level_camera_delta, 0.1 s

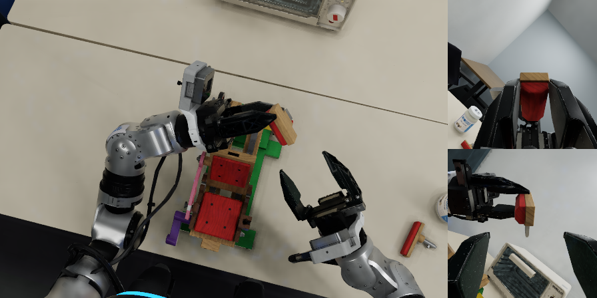R 109 557 123, -53 -42 73, 79 -56 25, 61. L 59 521 187, 91 -42 5, -30 -71 -64, 24. Camera 808, 0 97 26, 100 0 0

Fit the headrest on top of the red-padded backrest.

R500500500500500500497 L500500500500500500476
